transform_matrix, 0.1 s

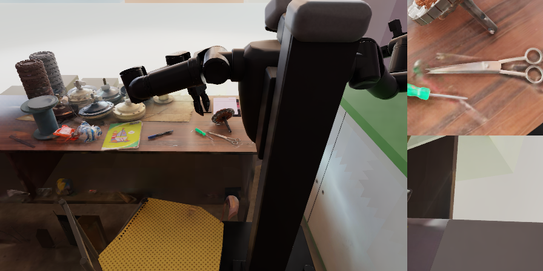R 593 -541 321, 70 42 -57, 50 -87 -3, 92. L 348 278 128, 0 -27 -96, -84 52 -14, 34. Camera -826 238 800, 82 3 -57, 4 -100 0
right matrix: 0.509 0.497 0.703 0.593 0.264 -0.867 0.423 -0.541 0.820 -0.029 -0.572 0.321; gripper: 0.092
left matrix: -0.541 -0.841 0.000 0.348 -0.811 0.522 -0.265 0.278 0.223 -0.143 -0.964 0.128; gripper: 0.034

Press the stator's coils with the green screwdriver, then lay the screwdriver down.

left matrix: -0.578 -0.815 -0.040 0.347 -0.787 0.569 -0.239 0.282 0.218 -0.107 -0.970 0.120
